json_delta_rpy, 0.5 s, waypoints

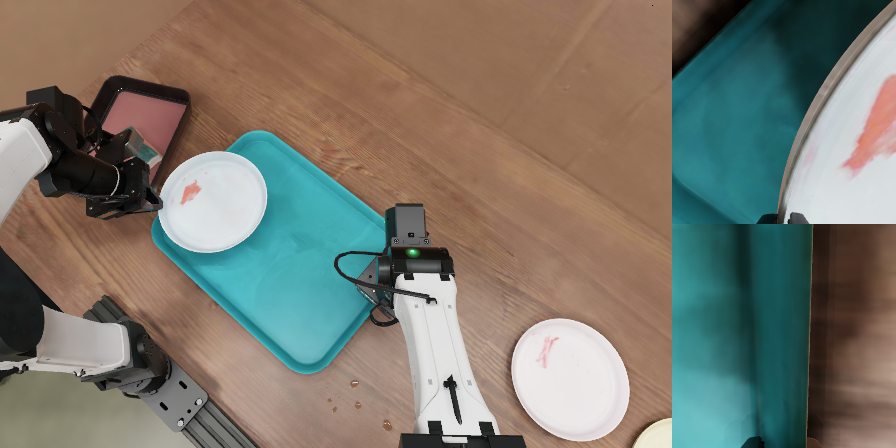R 334 46 17, -2 14 -99, 0 -99 -14, 11. L 195 422 96, 29 -23 -93, 72 -59 37, 4. Camera 167 7 761, 27 23 -93, 65 -76 0

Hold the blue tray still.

{"right": {"position": {"x": -0.3, "y": -0.1, "z": 0.0}, "grip": 0.00}, "left": {"position": {"x": -34.8, "y": -200.9, "z": -3.8}, "rotation": {"roll": -1.0, "pitch": 0.7, "yaw": -28.4}, "grip": 0.00}}
